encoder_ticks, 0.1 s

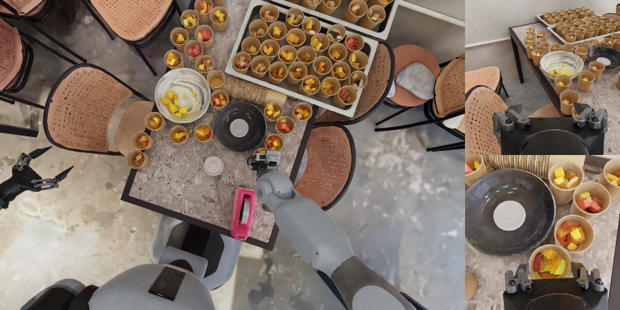R joints -126 -53 68 107 142 -19 29, 498 -156 72, 33 9 -94, 28 -96 0, 69. L joints 134 -53 -111 -124 -51 33 50, 292 443 263, 74 -31 -59, -39 -92 -1, 90. Camera 424 -63 1053, 5 1 -100, 31 -95 0
616,1442,2818,3271,3666,1830,2373,69,3573,1440,779,636,1473,2427,2623,90

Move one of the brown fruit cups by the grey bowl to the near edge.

638,1452,2819,3300,3678,1829,2389,62,3573,1440,779,636,1473,2427,2623,90
